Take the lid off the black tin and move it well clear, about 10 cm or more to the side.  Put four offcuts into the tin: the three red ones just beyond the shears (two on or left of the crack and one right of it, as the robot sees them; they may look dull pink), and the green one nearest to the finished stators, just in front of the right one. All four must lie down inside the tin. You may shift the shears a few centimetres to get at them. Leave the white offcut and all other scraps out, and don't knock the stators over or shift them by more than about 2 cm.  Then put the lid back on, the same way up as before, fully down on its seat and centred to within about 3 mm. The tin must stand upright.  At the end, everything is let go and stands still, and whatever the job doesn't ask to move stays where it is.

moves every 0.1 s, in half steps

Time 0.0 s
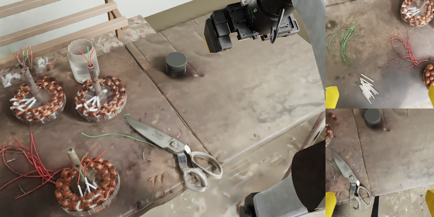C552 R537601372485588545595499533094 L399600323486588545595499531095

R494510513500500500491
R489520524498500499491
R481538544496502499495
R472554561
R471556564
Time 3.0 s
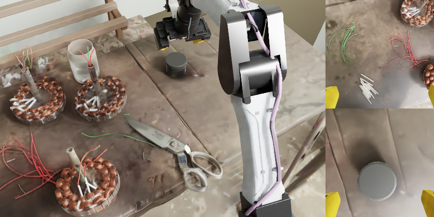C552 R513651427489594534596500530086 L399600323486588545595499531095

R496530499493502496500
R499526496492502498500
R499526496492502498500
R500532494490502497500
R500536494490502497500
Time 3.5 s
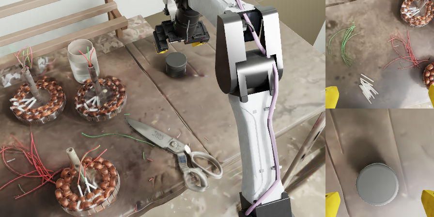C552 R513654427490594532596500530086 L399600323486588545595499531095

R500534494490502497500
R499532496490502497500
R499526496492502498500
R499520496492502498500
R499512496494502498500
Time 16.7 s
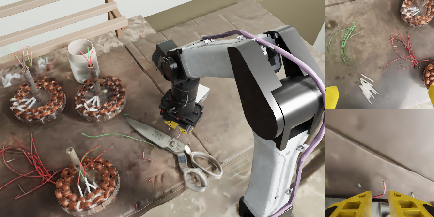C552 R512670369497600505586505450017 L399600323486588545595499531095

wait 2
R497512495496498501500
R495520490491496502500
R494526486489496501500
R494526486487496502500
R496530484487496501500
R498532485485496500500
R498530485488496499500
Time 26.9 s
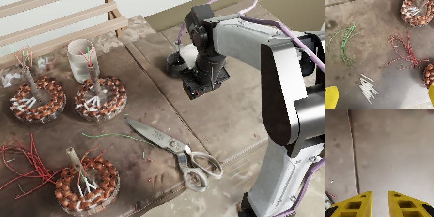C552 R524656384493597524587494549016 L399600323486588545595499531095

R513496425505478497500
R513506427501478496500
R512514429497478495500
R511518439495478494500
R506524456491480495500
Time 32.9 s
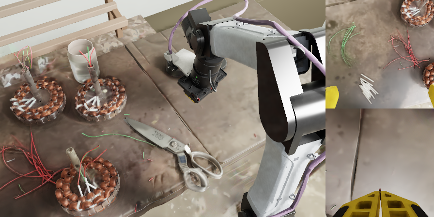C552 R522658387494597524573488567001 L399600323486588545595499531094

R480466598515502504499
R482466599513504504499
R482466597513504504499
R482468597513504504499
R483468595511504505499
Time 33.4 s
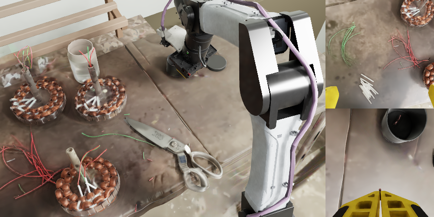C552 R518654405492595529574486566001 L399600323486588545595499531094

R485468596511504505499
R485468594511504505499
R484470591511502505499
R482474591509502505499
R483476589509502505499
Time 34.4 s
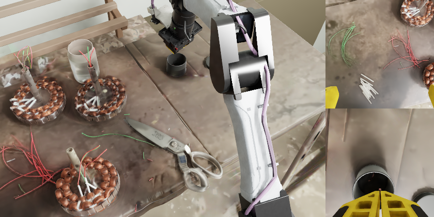C552 R511657429492595530574486566001 L399600323486588545595499531094

R504520501496504499499
R504524501496504501499
R504526501496504499499
R504526501496504499499
R502526499496504501499
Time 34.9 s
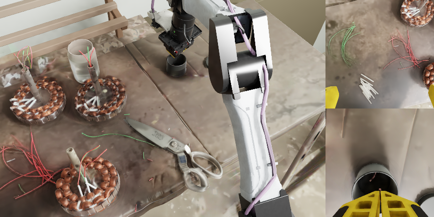C552 R512660428493596527574487566001 L399600323486588545595499531094

R504526499494504500499
R504526499494504500499
R502524501
R501514504
R500506506
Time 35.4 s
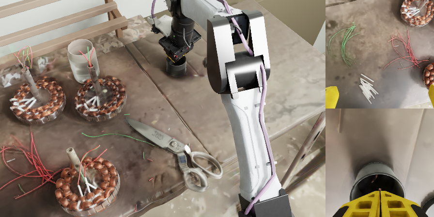C552 R512664427493597524574489566001 L399600323486588545595499531094

R501504504
R501504504
R501504502
R501504502
R501504502
R501504504
R501502504
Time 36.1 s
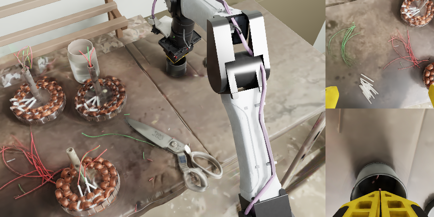C552 R512665427493597523575490565001 L399600323486588545595499531094

R501500504
R501496502
R501496502
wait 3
R500498500501500498514
R500498500501500498508
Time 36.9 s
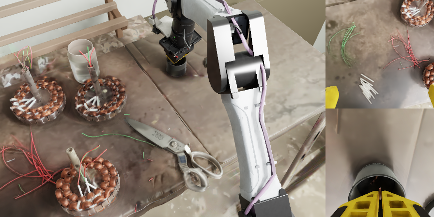C552 R512665428493597524575490565007 L399600323486588545595499531094

hold
hold
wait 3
R498472501506496500500
R499448504512494501500
R498408506520488502500
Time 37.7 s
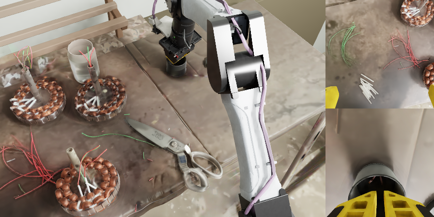C552 R512665428493597524575489565008 L399600323486588545595499531094

R498368506528484504500
R497372474527480501511
R496398443521480500511
R496438426511480497507
R489472424505480497500
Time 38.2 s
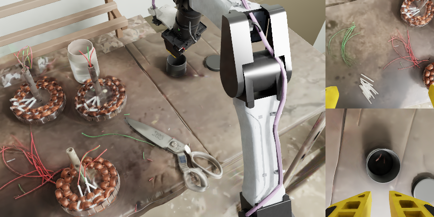C552 R512650419491595531569484571018 L399600323486588545595499531094

R486490427503482497500
R490496420503482497500
R492484450506486500500
R491478452508488500500
R490480449508488500500
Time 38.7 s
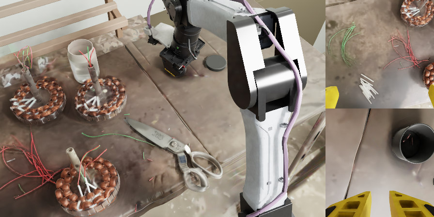C552 R511654405491596526563486576019 L399600323486588545595499531094

R493490423502484499500
R491486443504486501500
R493486446506488502500
R492490441506488502500
R492498421500484500500
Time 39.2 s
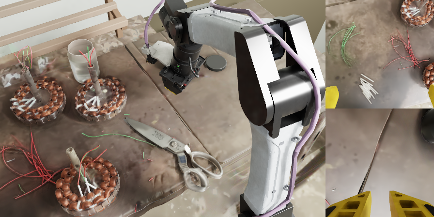C552 R511656391491597521558487581019 L399600323486588545595499531094

R491490443502488501500
R492494448502488501500
R494502440500488500500
R496510422497486497500
R498518435493484496500
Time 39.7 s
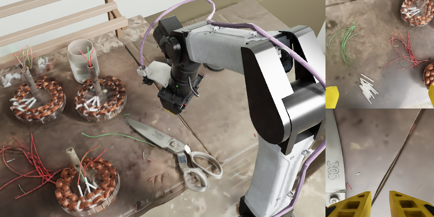C552 R510660378492598517551490585019 L399600323486588545595499531094

R501524454493488496500
R504528470492490493500
R504530472492490493500
R502526480493490496500
R503526482491490495500
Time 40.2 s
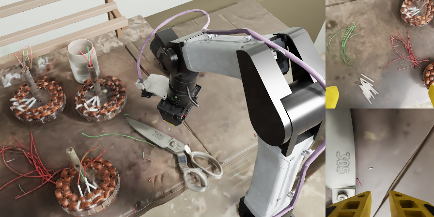C552 R510664373494599512548492587019 L399600323486588545595499531094

R504524487493492496500
R504524487493492496500
R503522488493492496500
R504522487493492496500
R504524487493492496500
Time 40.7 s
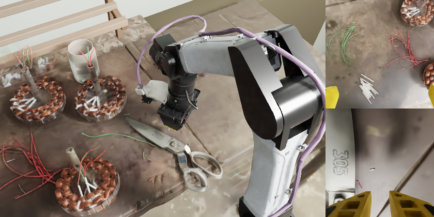C552 R510668372497600508546495589019 L399600323486588545595499531094

R503516488495492496500
R501512490497494497500
R501506490497494497500
R501504490496494499500
R503504490
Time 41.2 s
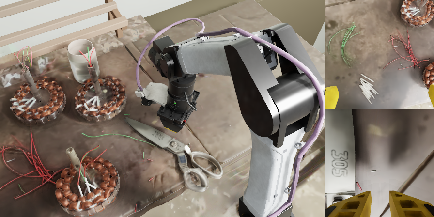C552 R510670372497600506545495589019 L399600323486588545595499531094

R502502492
R502502492
R502502492
R502502492
R502502492
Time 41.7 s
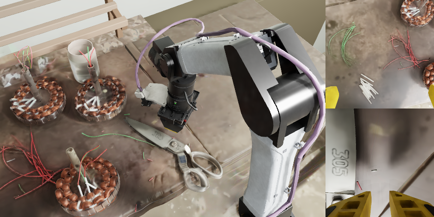C552 R510670372497600506543496590019 L399600323486588545595499531094

R502502492
R502502494
hold
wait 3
R501506498
R501512496499500498500
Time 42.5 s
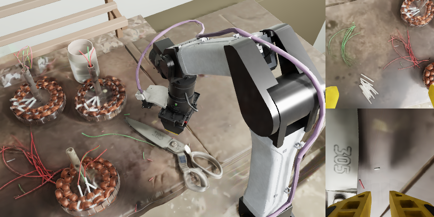C552 R511671370498600504543497590019 L399600323486588545595499531094

R501514496
R500516500
R502518499501500498500
R501518502501500498500
R498512506
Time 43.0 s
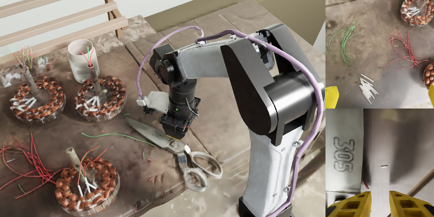C552 R512673368500600501543499590019 L399600323486588545595499531094

R497506510
R497502510
R497502510
R497502510
R497502510
R498502508
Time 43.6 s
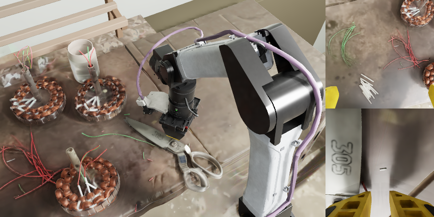C552 R512674369499600502543498590019 L399600323486588545595500531094

R498502506
R499502504
hold
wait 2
R498500493498502499500
R493500488
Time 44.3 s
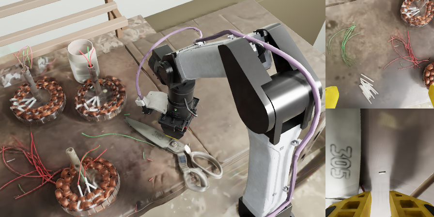C552 R511674369499600503542498591019 L399600323486588545595500531094

R492500483496502499500
R491500481
R492500479494502498500
R491500474492502498500
R493500475492502500500
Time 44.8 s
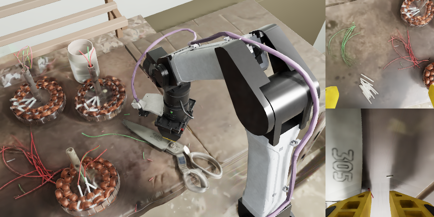C552 R509674368501600504541496591019 L399600323486588545595500531094

R496500478492504500500
R499500481492504500500
R501500482492504500500
R501500482492502500500
R501500482492502500500
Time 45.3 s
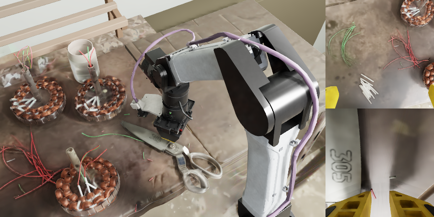C552 R509674367501600503542497591019 L399600323486588545595500531094

R501500484492502500500
R500500485492502500500
R501500490494500500500
R502500494
hold
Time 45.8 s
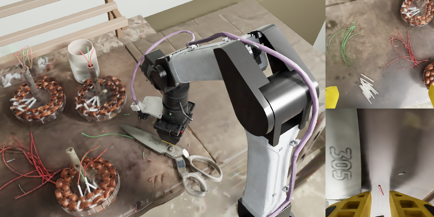C552 R509674365501600499543500590019 L399600323486588545595500531094

hold
hold
R499500504
R499500504
R499500504
R499500504
R499500504
hold
R499500504
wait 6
R499502502
R502506501499500498500
R502510499
R503514497497500497500
R503510497
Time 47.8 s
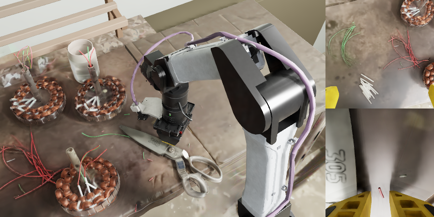C552 R509675365502600498543501591019 L399600323486588545595500531094

R503508497
R501504496
R501504496
R503504497
R503504497
R501504496
R501504496
R503504497
R501504496
R501504496
R501504496498502499481
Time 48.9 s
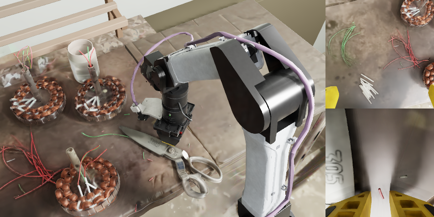C552 R509676365502600498542500591012 L399600323486588545595500531094

R501504496498502499481
R502504494498502499494
R502504494
R502504494
R502504494
R498480499505504506499
R494458507512506510499
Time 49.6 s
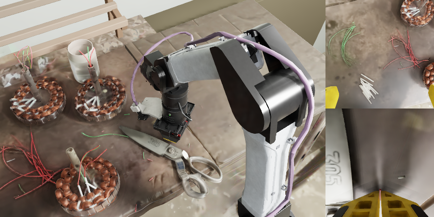C552 R509676365502600499543500590001 L399600323486588545595500531094

R489424524524510517499
R483388545535514523499
R484388577538516521499
R491408597532518518499
R497430612528518512499
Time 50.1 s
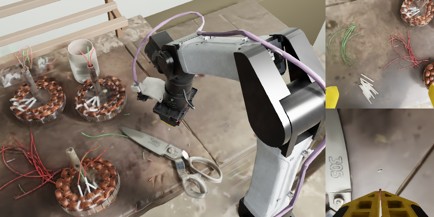C552 R507663373493599512549493587001 L399600323486588545595500531094

R500450585521514508499
R501458582517512505499
R502456588517510505499
R502450609521512506499
R503454590521510506499
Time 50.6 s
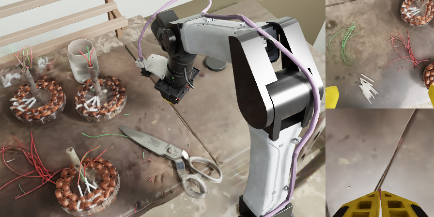C552 R508660387492598517556490582001 L399600323486588545595500531094

R504454587519508506499
R503452590520508504499
R503448611524510505499
R503450590522508504499
R509452586520508504499
